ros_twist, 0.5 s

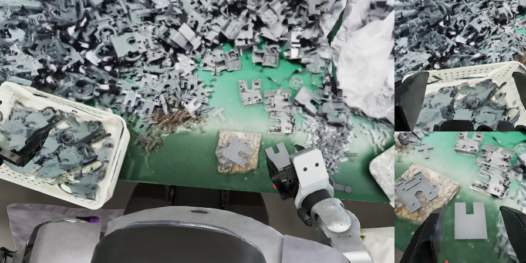R 159 -158 50, 68 35 -64, 45 -89 -1, 55. L 168 273 182, 75 -32 -58, -38 -93 1, 81. Camera 80 -3 723, 16 1 -99, 8 -100 0

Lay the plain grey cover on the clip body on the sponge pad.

right_twist: {linear: {x: -0.002, y: -0.007, z: -0.060}, angular: {x: 0.00, y: 0.00, z: 0.02}}
right_gripper: {position: 0.053}
left_twist: {linear: {x: 0.000, y: 0.000, z: 0.000}, angular: {x: 0.00, y: 0.00, z: 0.00}}
left_gripper: {position: 0.081}
